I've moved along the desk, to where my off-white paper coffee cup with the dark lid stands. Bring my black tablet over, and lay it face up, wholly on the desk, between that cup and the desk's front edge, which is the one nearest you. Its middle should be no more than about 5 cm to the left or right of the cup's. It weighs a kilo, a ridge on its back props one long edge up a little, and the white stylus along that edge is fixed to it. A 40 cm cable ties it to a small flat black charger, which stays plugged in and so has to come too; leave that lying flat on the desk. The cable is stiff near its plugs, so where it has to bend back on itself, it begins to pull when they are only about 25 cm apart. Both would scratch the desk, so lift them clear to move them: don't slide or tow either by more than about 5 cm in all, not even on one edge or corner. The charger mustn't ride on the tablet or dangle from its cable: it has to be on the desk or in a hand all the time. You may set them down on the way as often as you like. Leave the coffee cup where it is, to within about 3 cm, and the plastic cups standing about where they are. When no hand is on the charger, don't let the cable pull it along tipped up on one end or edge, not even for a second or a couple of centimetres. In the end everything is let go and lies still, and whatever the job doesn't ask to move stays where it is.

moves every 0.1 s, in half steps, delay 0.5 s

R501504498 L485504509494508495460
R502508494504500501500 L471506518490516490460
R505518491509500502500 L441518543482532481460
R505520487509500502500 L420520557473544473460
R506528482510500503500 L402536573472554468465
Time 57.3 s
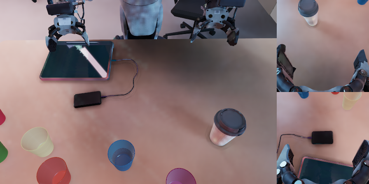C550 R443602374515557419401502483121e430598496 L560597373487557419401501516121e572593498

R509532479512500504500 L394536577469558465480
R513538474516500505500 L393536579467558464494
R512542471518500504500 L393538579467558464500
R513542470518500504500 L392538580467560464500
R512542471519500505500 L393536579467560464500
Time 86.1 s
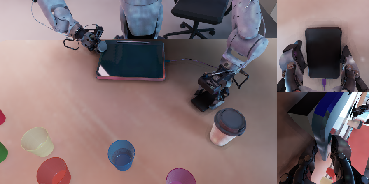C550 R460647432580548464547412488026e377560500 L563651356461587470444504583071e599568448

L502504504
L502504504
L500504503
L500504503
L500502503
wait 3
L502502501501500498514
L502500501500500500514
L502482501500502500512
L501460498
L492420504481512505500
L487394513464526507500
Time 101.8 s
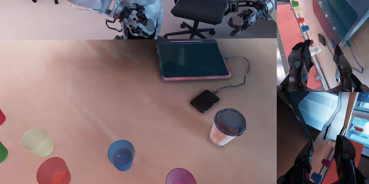C550 R516621432583549474548413490042e390575474 L604620434420545461540589520042e633521487

Le499500489
Le499500489
Le499500489
Le499500489
Le499500489
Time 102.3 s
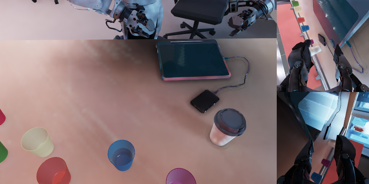C550 R516621432583549474548413490042e390575474 L604620434420544461540590520042e633521487

Le499500489
Le499500489
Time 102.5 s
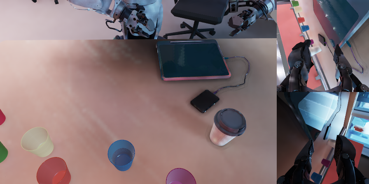C550 R516621432583549474548413490042e390575474 L604620434420544461540590520042e633521487

done
